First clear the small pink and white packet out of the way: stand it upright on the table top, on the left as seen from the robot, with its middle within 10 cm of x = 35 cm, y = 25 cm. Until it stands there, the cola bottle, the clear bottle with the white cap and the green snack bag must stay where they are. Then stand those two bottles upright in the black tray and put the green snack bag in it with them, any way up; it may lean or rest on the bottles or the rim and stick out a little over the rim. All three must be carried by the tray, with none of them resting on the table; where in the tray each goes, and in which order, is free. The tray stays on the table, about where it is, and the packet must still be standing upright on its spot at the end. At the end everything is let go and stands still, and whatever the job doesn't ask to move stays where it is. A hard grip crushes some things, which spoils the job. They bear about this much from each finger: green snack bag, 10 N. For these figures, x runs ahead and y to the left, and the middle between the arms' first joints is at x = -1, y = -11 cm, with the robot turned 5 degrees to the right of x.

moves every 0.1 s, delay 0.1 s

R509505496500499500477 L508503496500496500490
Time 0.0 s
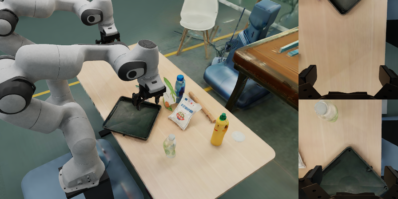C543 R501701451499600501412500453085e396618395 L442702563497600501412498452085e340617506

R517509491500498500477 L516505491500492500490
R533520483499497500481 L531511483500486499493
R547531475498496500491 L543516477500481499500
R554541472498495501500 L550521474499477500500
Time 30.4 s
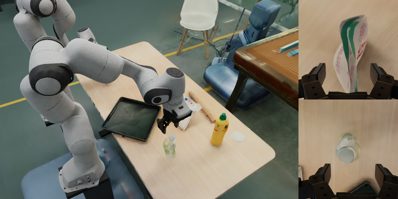C543 R527726438499600499416499445061e426609407 L423755593524597508472515405062e371609529

R509536503 L499501498
R508533503 L499501498
R507527503 L499501498
R506522502 L499501498
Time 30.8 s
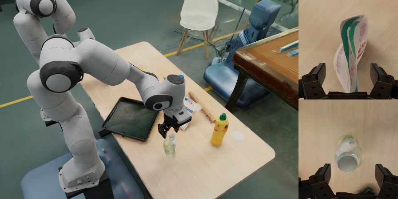C543 R528735438499600498416498445061e433609410 L423755593524597508472515405062e371609529

R506515502 L499501498
R506510502 L499501498
R506507502 L499501498
R506506502 L499501498
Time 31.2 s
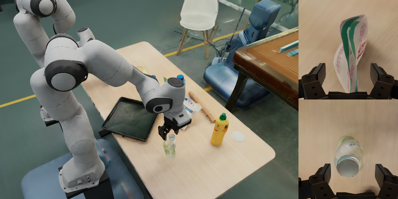C543 R528738438499600498416498446061e435609411 L423755593524597508472515405062e371609529

R505506502 L499501498
R504506502
R503505502
R502503502
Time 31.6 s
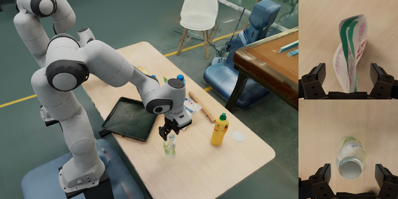C543 R529739438500600499416499446061e436609412 L423755593524597507472514405062e371609530

R502502502
R502501502
R502501502
R502501502
R502501502
R502501501
R502501501
hold
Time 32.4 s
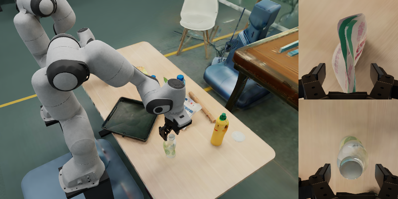C543 R529739438500600499416499446061e437609412 L423756593524597507472514405062e371609530

hold
hold
R501501501500500500460 L498489499
R501500500500500500460 L495479499
R501499500500500500460 L490459497
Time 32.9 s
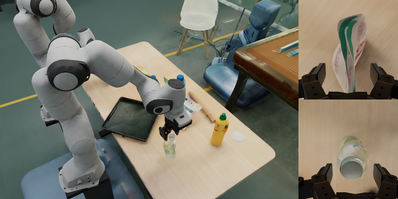C543 R530740438500600499416499446052e437609412 L423755593524597508471515406062e370609528

R501499500500500500460 L484442494
R501498500500500500463 L482433493
R500499500500500500466 L481431491
R500489500500500500466 L492442486
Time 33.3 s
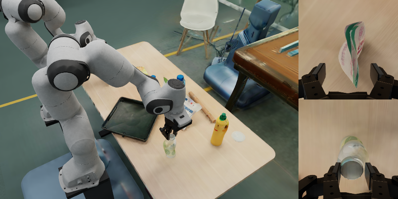C543 R530740439500600499416500446033e437609412 L422741593525597506470514406062e360610513

R500479499500500500467 L503455482
R498464501 L523473477500498504500
R495450503 L537487475499498507500
R487447511 L553496473498499509500
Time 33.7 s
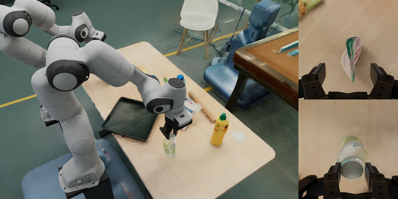C543 R530737439499600499416499446033e435609411 L426728589526596508470516406062e352615497

R478450518 L566499473496499509500
R462463529 L573501474495499509500
R450475537 L576503475494498509500e552483538
R440485542 L578504476494498510500e557485542
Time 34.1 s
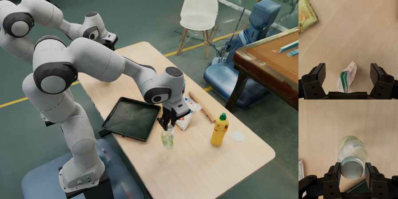C543 R525727445499600500417500444033e426609408 L444726580520598508468515406062e357613500

R435490543 L578505477494498510500
R434490543 L578505479494498510500
R435490541499503499490 L576505482495498510500
R439489538499503498490 L576505484495498511500
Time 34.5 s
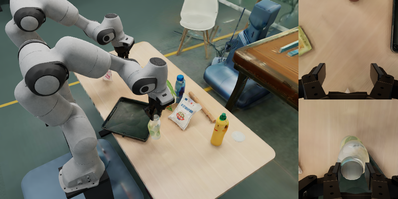C543 R508726460498600500417499444033e418610405 L467726570514599506467510406062e370610510

R443489535499503498490 L577505484495498511500
R450494529499503498490 L575505485495498510500
R457498524499503498490 L574505487495497509500
R468511515499503498490 L565506491495497508500
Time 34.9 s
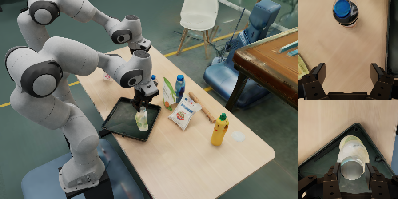C543 R492726473498600500417499444033e412611402 L488726562506600503465506407062e384610523

R478521509499503498490 L557505494496497507500
R488527503499503497490 L544505497497497505500
R495530500499503498490 L533504499498497504500
R499526500499503498490 L519502503499497504500
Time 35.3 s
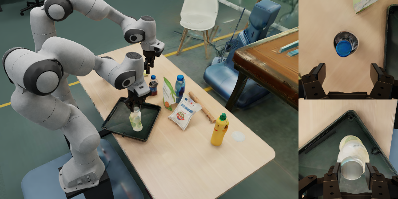C543 R484732477498600500417499444033e413611403 L504727557503600500465501407062e396614534

R500520500499503499490 L510501506500497504500
R501511501 L504500508501497504500
R501503502 L501499508501497503500
R501500501500502498490 L500499508501497503500
